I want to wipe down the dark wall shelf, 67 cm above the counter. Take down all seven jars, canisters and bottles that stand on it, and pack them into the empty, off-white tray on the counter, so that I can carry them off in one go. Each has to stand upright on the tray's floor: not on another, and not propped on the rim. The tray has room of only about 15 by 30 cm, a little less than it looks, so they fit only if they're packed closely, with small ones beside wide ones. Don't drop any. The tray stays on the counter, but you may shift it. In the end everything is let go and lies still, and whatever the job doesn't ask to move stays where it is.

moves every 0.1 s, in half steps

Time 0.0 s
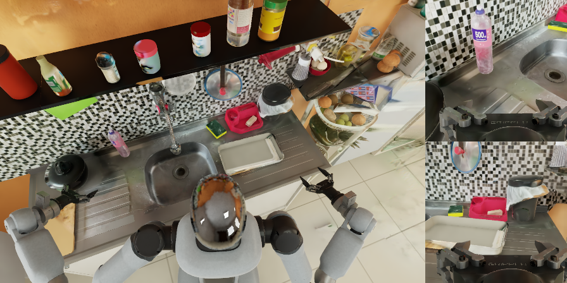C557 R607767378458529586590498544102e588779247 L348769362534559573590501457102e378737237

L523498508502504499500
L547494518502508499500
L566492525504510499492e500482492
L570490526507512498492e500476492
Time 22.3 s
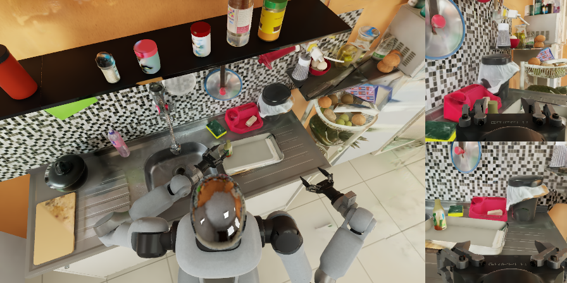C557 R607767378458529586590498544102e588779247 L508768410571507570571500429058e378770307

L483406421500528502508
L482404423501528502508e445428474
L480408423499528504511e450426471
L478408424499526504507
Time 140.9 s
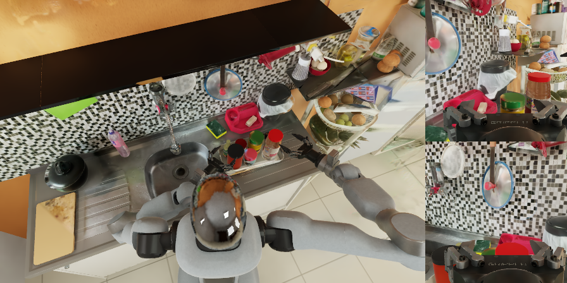C557 R578741407435520574575500566089e629676278 L514752398561513578579500439096e390781312

hold
hold
hold
hold
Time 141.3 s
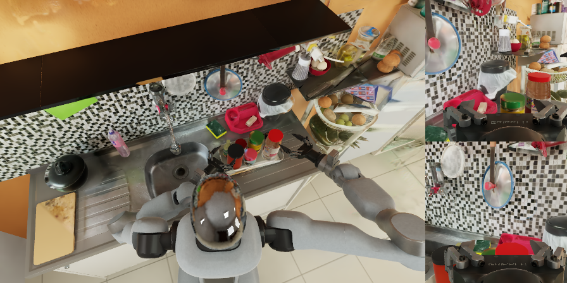C557 R578741407435520574575500566089e629676278 L514752398561513578579500439096e390780312

done
